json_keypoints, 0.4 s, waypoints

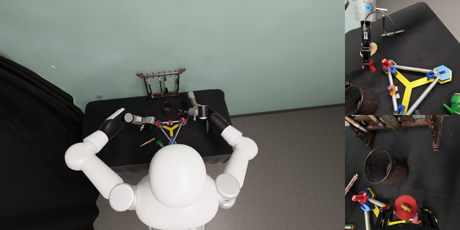R 591 -73 104, 42 54 -73, 24 -84 -48, 41. L 478 116 152, 9 -69 -72, -95 15 -27, 32. Camera 0 -2 1267, 44 0 -90, -5 -100 -2
{"right": {"points": [540.9, -137.8, 191.8, 583.5, -47.0, 119.1, 598.5, -98.6, 89.4]}, "left": {"points": [466.7, 198.9, 237.8, 453.5, 119.7, 144.9, 502.6, 111.7, 159.1]}}

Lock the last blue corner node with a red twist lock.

{"right": {"points": [492.9, -128.8, 191.4, 526.3, -26.3, 137.7, 529.2, -37.7, 121.5]}, "left": {"points": [419.5, 218.4, 203.6, 419.9, 112.3, 141.7, 469.5, 116.0, 157.9]}}
